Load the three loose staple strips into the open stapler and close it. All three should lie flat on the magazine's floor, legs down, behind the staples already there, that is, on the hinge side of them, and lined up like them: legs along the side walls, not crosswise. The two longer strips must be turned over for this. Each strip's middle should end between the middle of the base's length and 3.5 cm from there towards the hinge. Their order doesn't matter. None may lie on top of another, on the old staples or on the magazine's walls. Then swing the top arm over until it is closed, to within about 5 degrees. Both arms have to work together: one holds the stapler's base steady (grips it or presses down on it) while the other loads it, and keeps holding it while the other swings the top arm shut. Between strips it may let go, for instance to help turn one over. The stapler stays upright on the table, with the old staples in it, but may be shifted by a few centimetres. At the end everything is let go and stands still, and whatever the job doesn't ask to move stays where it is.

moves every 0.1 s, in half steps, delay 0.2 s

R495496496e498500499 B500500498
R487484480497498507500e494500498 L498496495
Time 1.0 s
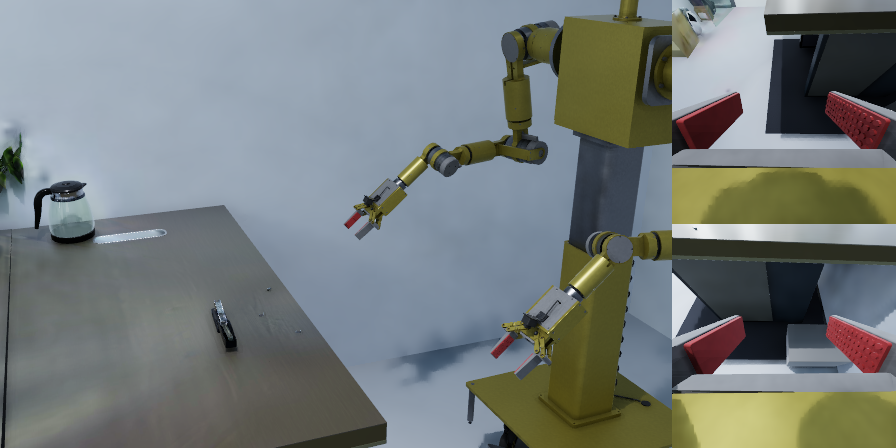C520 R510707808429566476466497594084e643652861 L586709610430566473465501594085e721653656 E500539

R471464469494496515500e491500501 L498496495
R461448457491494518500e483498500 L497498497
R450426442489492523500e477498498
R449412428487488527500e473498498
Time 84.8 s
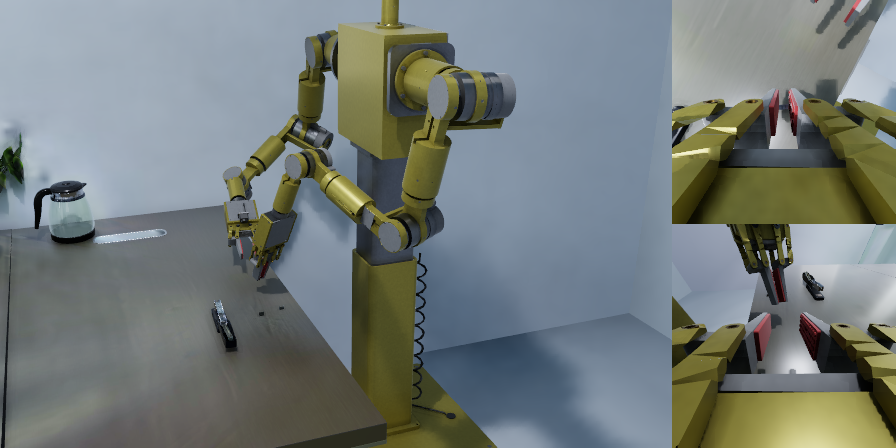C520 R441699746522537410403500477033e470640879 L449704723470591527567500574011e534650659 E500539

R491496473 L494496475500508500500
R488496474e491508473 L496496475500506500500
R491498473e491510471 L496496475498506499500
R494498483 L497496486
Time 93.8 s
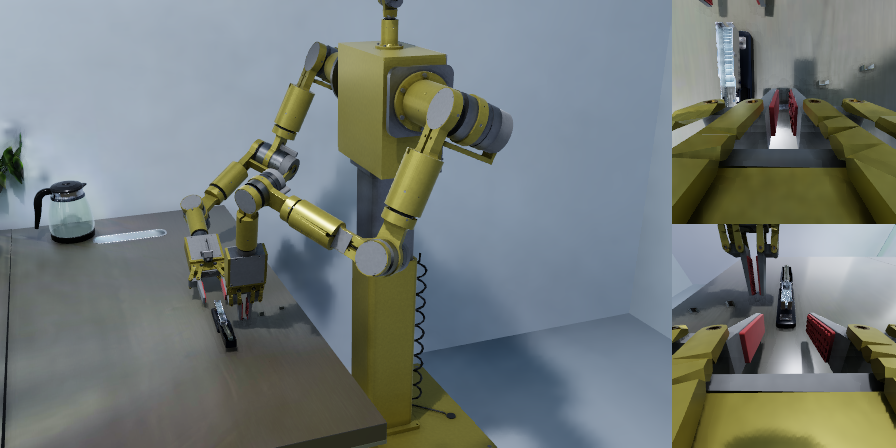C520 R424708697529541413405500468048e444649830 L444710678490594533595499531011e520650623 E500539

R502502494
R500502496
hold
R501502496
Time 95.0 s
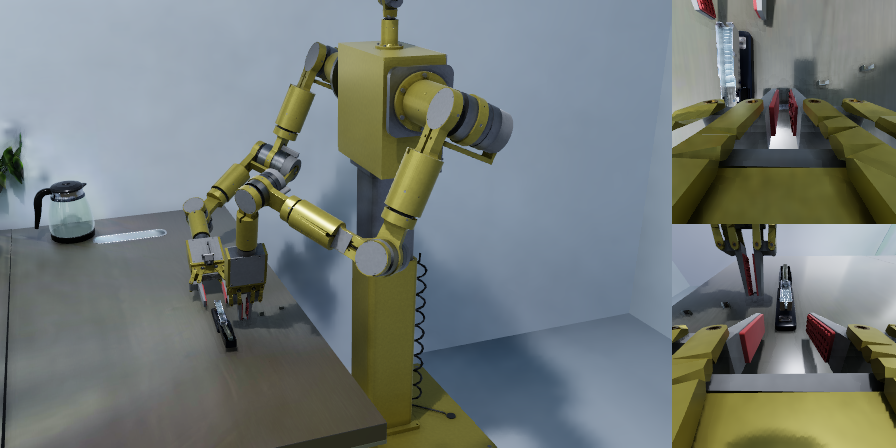C520 R425709695528541413405500470048e445650829 L444710678490594533595499531011e520650623 E500539

R502502494
R502502494
R501502496
R500502496500502500500
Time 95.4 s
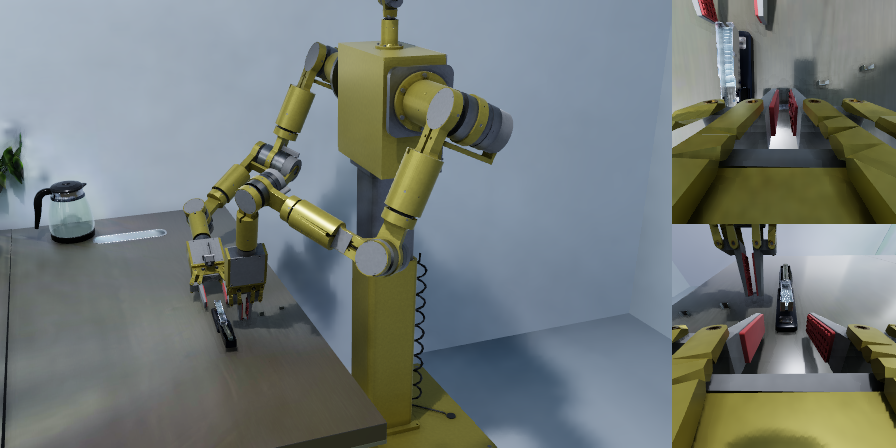C520 R425710694528541413405501470048e445650828 L444710678490594533595499531011e520650623 E500539

R500500494
R502502494
R501502496
R501500496
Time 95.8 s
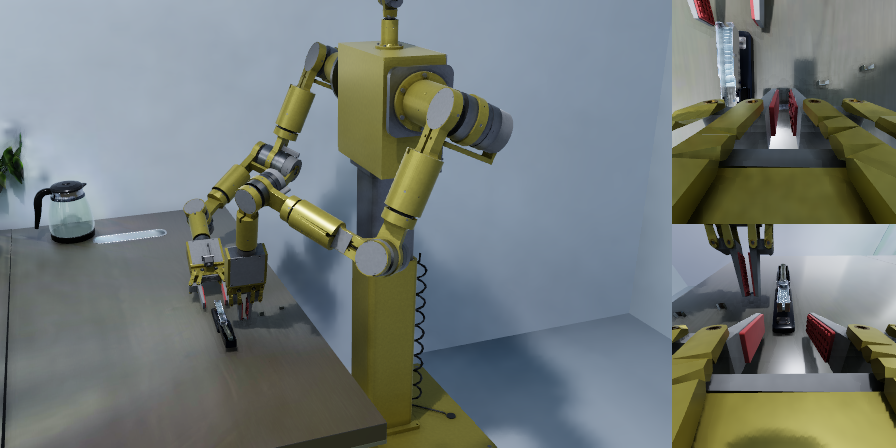C520 R425710693527540412404500471048e445650827 L444710678490594533595499531011e520650623 E500539

R501502496
R501504496
R501504496
hold
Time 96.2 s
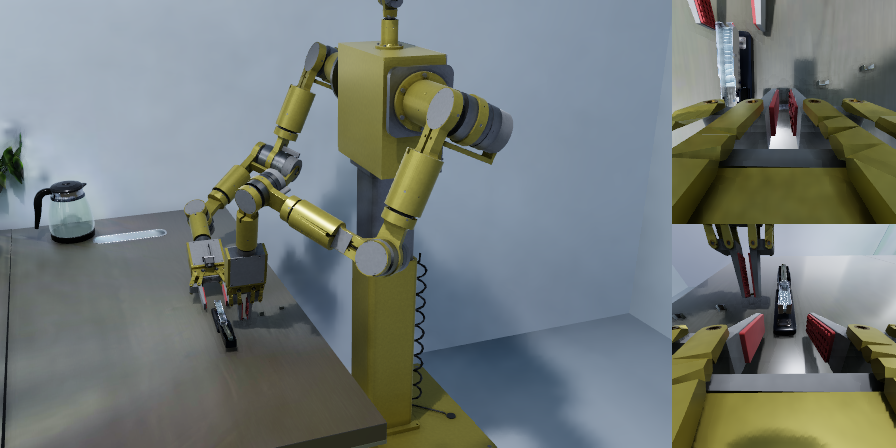C520 R425710692527540413404501471048e446650826 L444710678490594533595499531011e520650623 E500539

R501502498
R500504500
R500504500
R500504500
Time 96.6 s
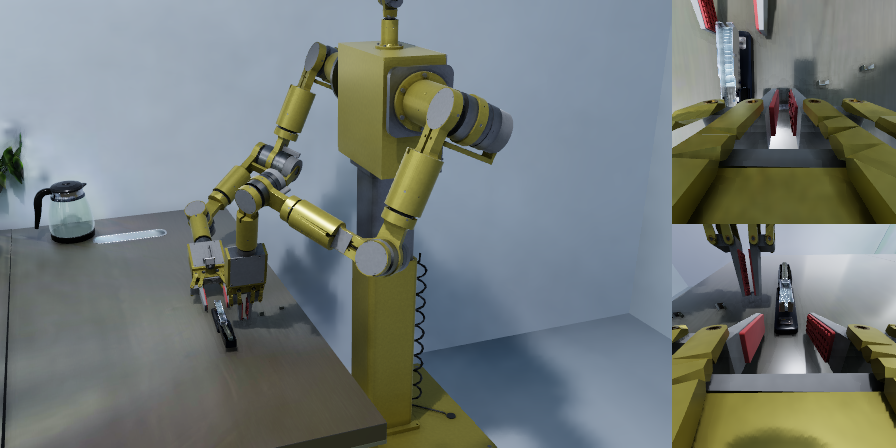C520 R426711692527541413404501471048e446650826 L444710678490594533595499531011e520650623 E500539

R500506500
R500506500
R500500500
hold
